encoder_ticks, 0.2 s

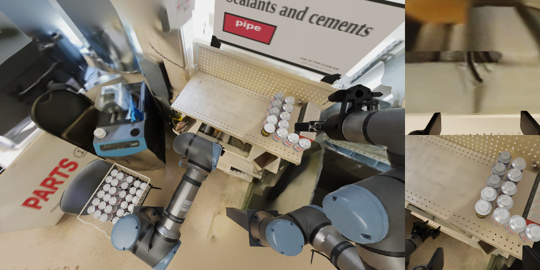R joints -71 -53 -113 -78 82 15, 368 -359 409, 47 1 -88, 2 -100 0, 88. L joints -116 -171 -103 49 91 -1, 532 -95 -279, 64 -29 -71, -41 -91 1, 88. Camera 120 2 874, 41 2 -91, 3 -100 -1
1236,1448,767,1161,2981,2221,88,733,106,873,2601,3081,2034,88

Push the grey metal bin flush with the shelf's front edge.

1236,1448,767,1161,2981,2221,88,734,110,885,2588,3080,2035,88
